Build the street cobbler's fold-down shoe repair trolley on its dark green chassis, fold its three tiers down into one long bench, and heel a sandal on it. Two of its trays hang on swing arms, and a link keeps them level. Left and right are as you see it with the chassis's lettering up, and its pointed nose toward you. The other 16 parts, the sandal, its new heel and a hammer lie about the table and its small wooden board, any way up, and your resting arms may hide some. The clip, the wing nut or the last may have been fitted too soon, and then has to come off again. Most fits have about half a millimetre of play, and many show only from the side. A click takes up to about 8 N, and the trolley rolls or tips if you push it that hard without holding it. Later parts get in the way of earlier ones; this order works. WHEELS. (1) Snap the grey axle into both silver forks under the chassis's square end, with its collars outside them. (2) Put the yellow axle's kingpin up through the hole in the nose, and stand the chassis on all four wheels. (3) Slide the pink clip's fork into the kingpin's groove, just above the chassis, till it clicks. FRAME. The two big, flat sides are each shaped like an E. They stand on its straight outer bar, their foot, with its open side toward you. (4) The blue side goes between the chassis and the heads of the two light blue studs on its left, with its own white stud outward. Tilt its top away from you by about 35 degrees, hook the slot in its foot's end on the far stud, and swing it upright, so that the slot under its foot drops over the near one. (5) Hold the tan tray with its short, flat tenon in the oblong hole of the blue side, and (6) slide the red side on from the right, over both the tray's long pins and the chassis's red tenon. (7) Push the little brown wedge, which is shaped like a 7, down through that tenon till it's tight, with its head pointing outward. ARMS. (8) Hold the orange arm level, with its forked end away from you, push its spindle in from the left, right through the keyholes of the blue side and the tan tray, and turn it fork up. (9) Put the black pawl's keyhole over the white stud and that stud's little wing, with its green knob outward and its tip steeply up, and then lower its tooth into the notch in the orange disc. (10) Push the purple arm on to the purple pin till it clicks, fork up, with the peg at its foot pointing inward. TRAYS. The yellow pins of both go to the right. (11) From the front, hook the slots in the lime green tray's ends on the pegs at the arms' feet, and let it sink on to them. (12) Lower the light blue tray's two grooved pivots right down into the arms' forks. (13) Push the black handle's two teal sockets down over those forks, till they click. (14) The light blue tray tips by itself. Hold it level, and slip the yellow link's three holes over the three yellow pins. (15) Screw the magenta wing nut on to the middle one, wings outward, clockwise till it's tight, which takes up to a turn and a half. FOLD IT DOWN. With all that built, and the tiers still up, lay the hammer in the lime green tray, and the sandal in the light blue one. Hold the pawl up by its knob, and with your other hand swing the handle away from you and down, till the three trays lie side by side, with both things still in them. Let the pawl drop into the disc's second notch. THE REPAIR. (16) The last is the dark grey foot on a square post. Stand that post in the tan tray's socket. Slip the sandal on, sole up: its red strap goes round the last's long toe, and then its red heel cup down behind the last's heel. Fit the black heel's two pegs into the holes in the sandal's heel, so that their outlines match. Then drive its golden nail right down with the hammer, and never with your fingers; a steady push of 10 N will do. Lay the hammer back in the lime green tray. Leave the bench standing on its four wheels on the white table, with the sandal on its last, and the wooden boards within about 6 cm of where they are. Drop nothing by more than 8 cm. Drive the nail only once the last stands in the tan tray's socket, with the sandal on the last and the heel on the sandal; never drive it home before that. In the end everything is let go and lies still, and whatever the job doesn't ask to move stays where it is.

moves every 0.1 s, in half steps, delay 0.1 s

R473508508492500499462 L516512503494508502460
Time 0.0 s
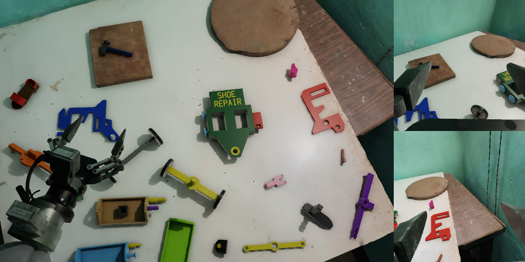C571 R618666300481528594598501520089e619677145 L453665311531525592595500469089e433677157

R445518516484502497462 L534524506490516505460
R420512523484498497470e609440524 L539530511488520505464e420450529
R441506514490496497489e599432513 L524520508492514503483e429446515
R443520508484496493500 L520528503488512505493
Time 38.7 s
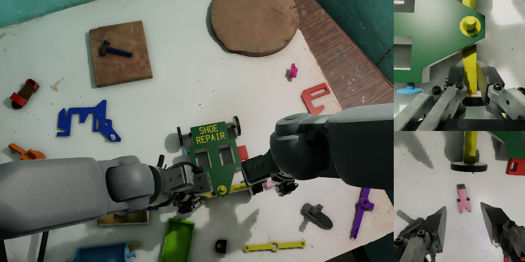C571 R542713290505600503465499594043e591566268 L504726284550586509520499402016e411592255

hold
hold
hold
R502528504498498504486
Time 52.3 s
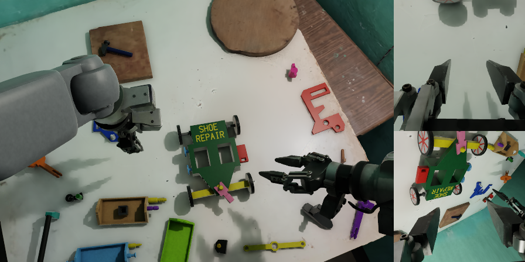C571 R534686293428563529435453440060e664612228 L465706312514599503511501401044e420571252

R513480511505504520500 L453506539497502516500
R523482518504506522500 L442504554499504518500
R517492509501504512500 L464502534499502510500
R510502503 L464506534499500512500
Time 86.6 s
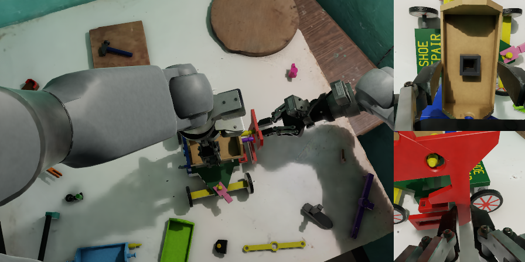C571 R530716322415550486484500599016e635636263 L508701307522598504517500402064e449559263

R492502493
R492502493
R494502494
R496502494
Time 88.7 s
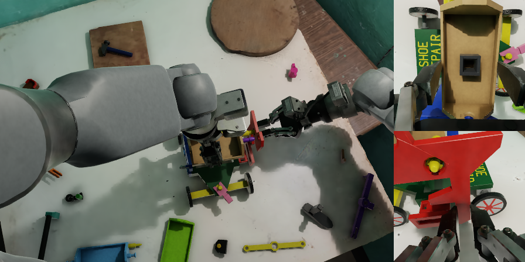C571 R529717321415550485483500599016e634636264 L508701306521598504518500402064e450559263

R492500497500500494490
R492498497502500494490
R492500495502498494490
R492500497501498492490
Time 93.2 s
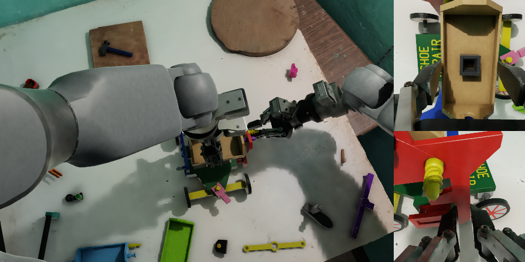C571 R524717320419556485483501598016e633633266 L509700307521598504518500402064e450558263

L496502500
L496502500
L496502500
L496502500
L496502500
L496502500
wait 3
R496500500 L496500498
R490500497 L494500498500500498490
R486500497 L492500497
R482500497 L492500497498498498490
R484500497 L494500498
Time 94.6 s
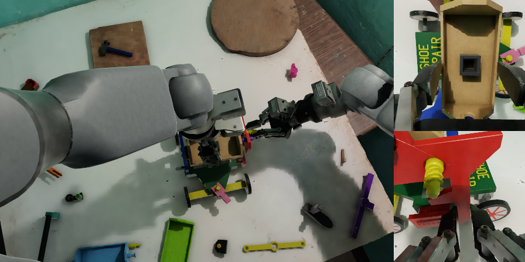C571 R523717320419557486483501599016e632633266 L507701307522598504518500402064e449559263

R484500497
R484500495
R484500495500498498490
R488500497
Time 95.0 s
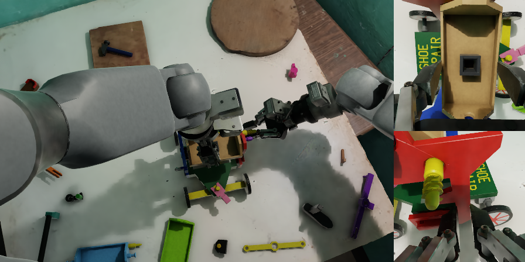C571 R521717319419557485483501599016e631633266 L507701306522597503519499402064e448559262

R494500498
R496500498
R496500498
R496500498
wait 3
R500500500
R504500500502498500490
R502500500
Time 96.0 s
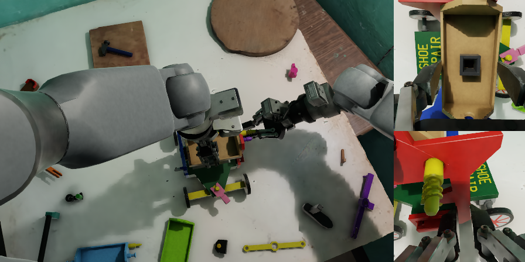C571 R520717319419557485482501598016e631633267 L507701306522598503519499402064e448559262

R500500500
R498500498
R496500498
R494500498
R492500497
R492500497
R494498498 L504498502
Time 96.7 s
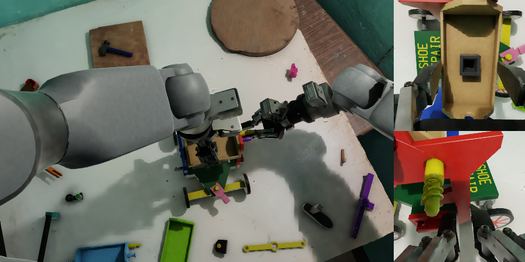C571 R519717319420558485482500598016e630633267 L506701306521598503519499402064e448559262

R496498498 L504498502
R496498498 L504498500
R496498498 L504498500
R496498498 L504498500
R496498498 L504498500
R496498498
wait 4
R498500498500500500517 L502500500502500500517
R498500498500500500517 L502500500502500500517
R498500498500500502515 L500500500500500500515
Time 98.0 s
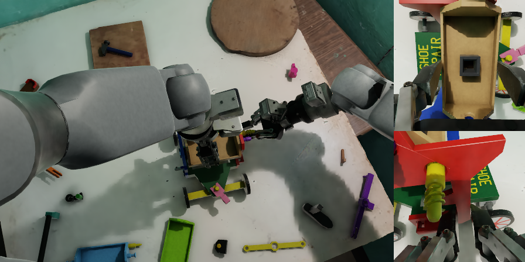C571 R518717319420558485481500598022e630633267 L508700307522597504519500402069e448559262

R506502504500502500506 L488508497498498504507
R508502505 L488508497
R508502505 L494506498
R504500502 L496504500
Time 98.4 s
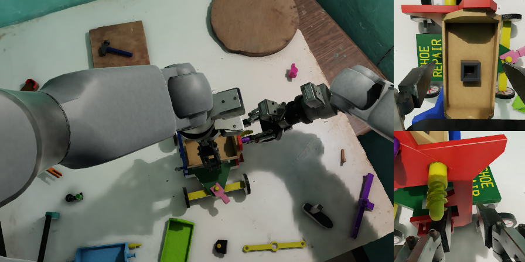C571 R518717318419557485481500598032e630633267 L507700307522598504519500402080e448558262

L498502498
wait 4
R512492503 L496486500
R522484504 L494472500
R540476507502496498500 L490448501
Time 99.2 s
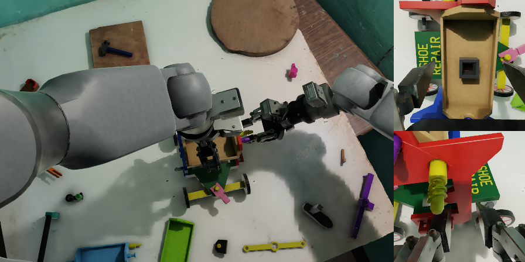C571 R520716319420558485482500598032e631632267 L507699306521598503519499402080e448557261

R550470505504494496500 L486432499
R553470510506494494500 L486430503
R546484501511490493512 L482432501502502498472
R537498492513486489512e515488491 L478430496502504498472
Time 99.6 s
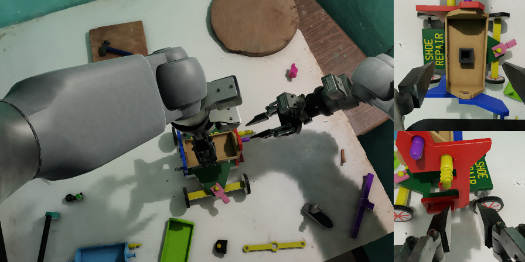C571 R529711320422560484478497597034e635628265 L504687305521598503519499402077e446551253

R533502486513484487509 L478426496502504500478e496462442
R517496491508490495500 L486452499502504500492e509470461
R525496490511486491500 L471478484504518500500
R541504485517480483500 L453494461502532500500
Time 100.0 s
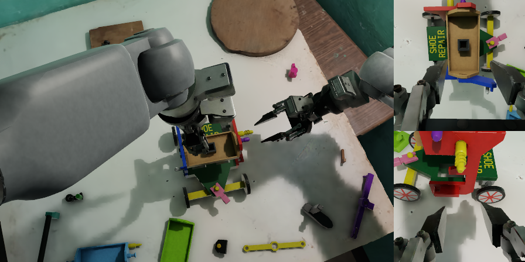C571 R536711318428568482468491594044e638625263 L500676304522598503513500401053e444546243

R547500485521476481500 L449506448500536500500
R549500483519476481500 L453518449500538500500
R549502481519476479500 L453522449500538498500
R549502481519476479500 L453522449500538498500e450518474
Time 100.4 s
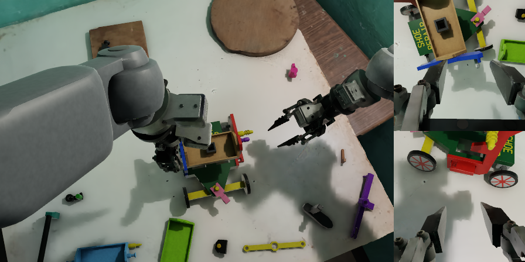C571 R544712316439578482454484587044e640620262 L491677296521598499490501401052e438546238

R547500481519474481500e519484481 L453522449500538500500e450520472
R549500481519474481500e521488479 L456522447500538498500
R545498483521476483500 L456522447500538498500
R545500481521476481500 L454522447500536500500
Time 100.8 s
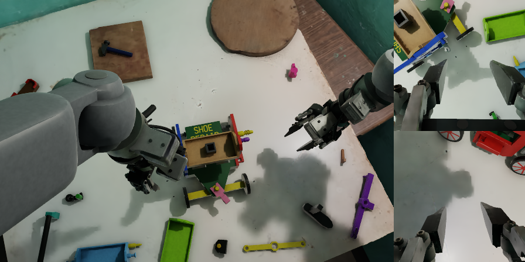C571 R556713313457589486435480573044e644615259 L479682284520598493458502409052e428550232

R548502479519476481500 L453522449500538500500
R546502479519474481500 L453522449500538498500
R547502481519476481500 L455522449500536498500
R546500479519476481500 L455522449502536498500
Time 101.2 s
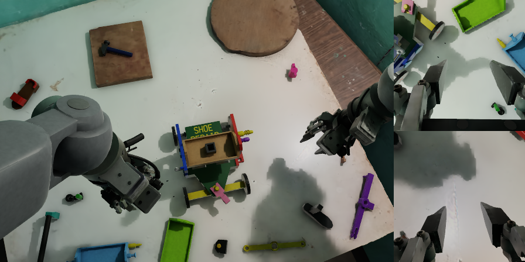C571 R566713311472596495421480557044e648611254 L469687274517598488435502424052e421553226

R548502479519476481500e526500470 L455522449502538498500e453532459
R546502477517474481500e526504468 L457522449500538498500e451538457
R544502477517476483500 L457522451500538498500
R544504477519476481500 L455522451500538498500
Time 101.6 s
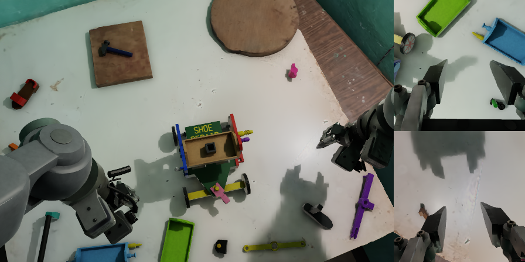C571 R577713308486599506410485540044e653610248 L459692264513598485416503446052e412559218

R548504477519476481500 L455522455500536498500
R546504475517474481500 L455522459502536498500
R548504477517476481500 L454520463502536498500e466544448
R546504477517476481500 L454520465500538498500
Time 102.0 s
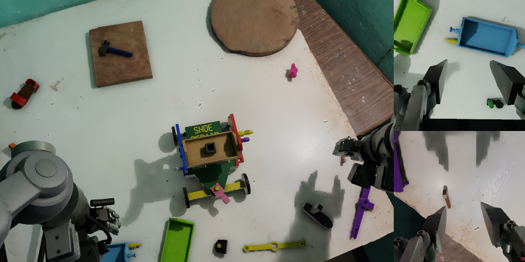C571 R587713306498598520403494521044e657609241 L448697256509598482404503472052e407564210

R525504480509486491500 L451522477502538498500
R505504484e509512487 L434522469498540504500
Re502510496 L431524481496536502500e551458552
R500504498 L431522505498536502500e525484544
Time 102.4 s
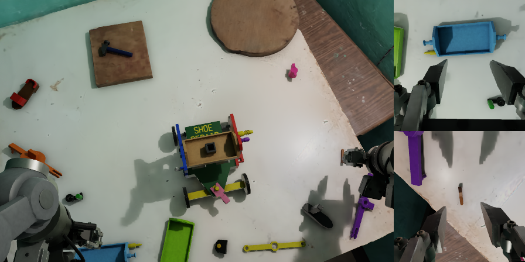C571 R592714304502597526401498513044e660610236 L438701252505598482400505501052e415555213

R500504498 L453512509498520502500
L464508524500512500500
L453510541500518500500e507504539
L446512552502520500500e516502553
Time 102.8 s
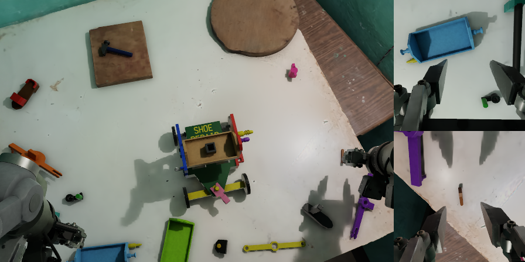C571 R592714303502597525401498513044e660611236 L428704255501598481402505518052e417554219

L446508556502518502500
L452506561500514502500
L453506567500514502500e522506562
L469504548502508502500e540492563
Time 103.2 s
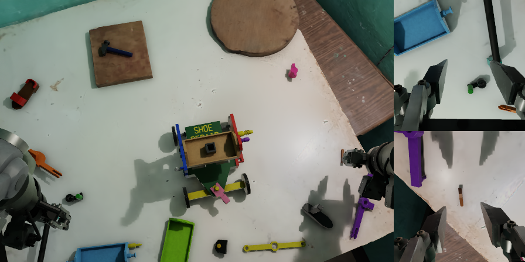C571 R592714303502597525401498513044e660611236 L419706266499598481405505530052e419556228

L467502546500508502500
L468504554500508500500
L459502571502508502500e536510567
L473502548e552500566
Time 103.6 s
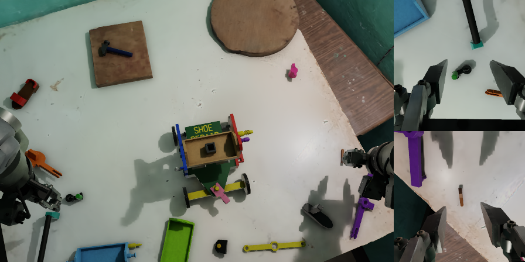C571 R592714303502597525401499513044e660611236 L413706276498598482407505536052e424557239

L467502546500506504500
L464504552498508502500
L459502571502510500500e534524560
L472500554502506500500e540514553
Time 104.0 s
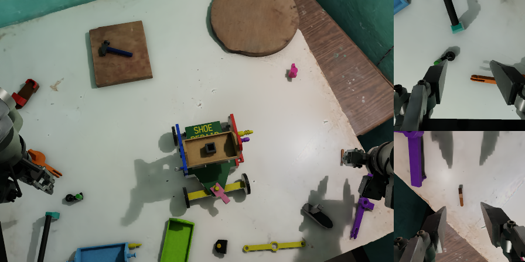C571 R592714303502597525401499513044e660611236 L408707287497598481409505541052e430559250

L465500546500506504500
L464504556500506502500
L463502568502508502500e517534545
L472500550502506502500e519526537
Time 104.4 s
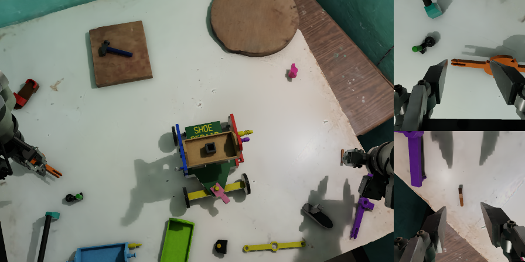C571 R592714303502597525401499513044e660611236 L402707297496598482411505545052e435563259

L475500540500504502500
L477502537500504500500
L477502537
L482500529502504500500
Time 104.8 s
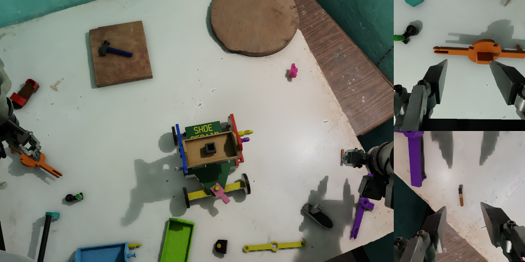C571 R592714303502597525401499513044e660611236 L398707305495598482413504548052e437568265

L486502523e509516517
L491502519e511514517
L489500515498502502500
L489498515
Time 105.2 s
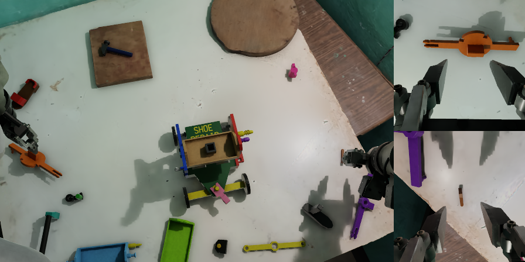C571 R592714303502597525401499513044e660611236 L396708309495598482413505550052e438571267

L489500517500504502500
L491500515
L495500512
L497500508
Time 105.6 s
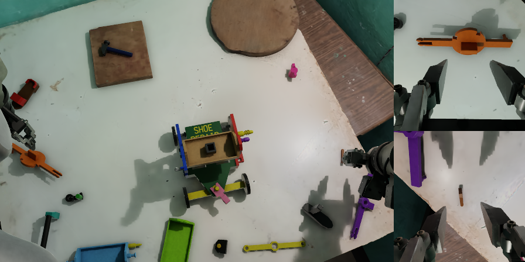C571 R592714303502597525401499513044e660611236 L394708312494598482414504551052e439574269

hold
hold
hold
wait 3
R502526506500500500478
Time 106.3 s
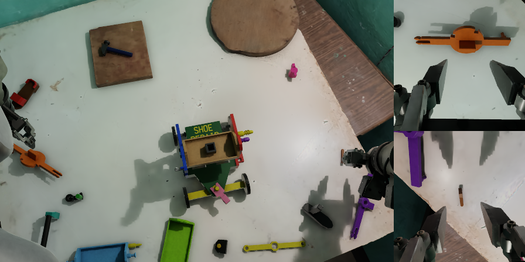C571 R592714303502597525401499513044e660611237 L394708312494598482414504551052e439574269

R503546512500500500478
R506548506498500500484
R504540506498500500495
R504534506
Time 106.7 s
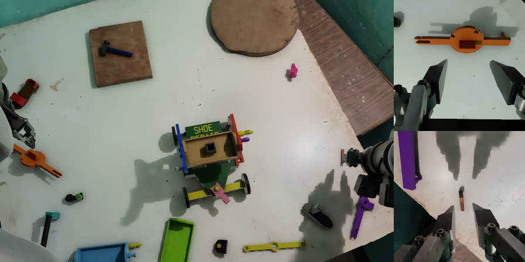C571 R592721306502597526401498512023e659613239 L394708312494598482414504551052e439574269

R504530504
R502522502
R500518502
R500516502e500516500
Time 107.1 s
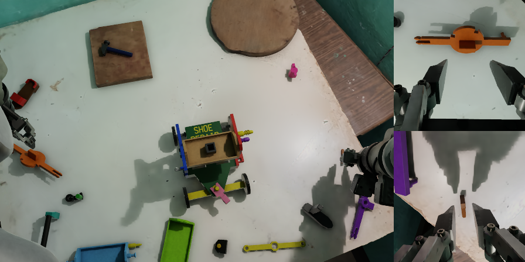C571 R592726307502597525401499512023e658615241 L394708312494598482414504551052e439574269

R502516502e500516500
R500514502
R500512502
R498514504
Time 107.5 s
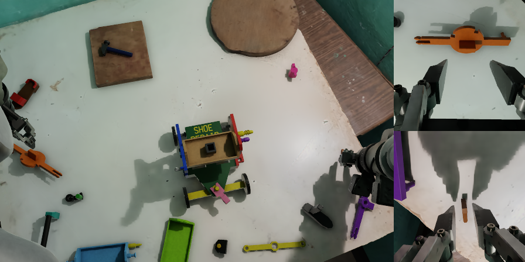C571 R593729307502597525401499512023e658617241 L394708312494598482414504551052e439574269

R500510502
R500504500500500500477
R500502498500500500477
R500502498500500500486
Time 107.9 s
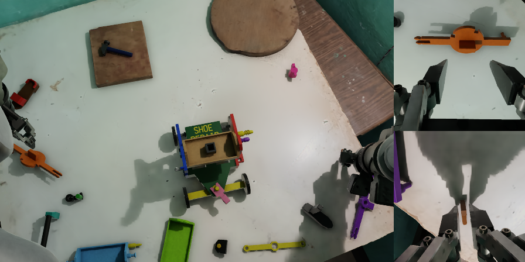C571 R593730308502597525401499512015e657618242 L394708312494598482414504551052e439574269

hold
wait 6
R500490498
R500480498
R490462501496504506496
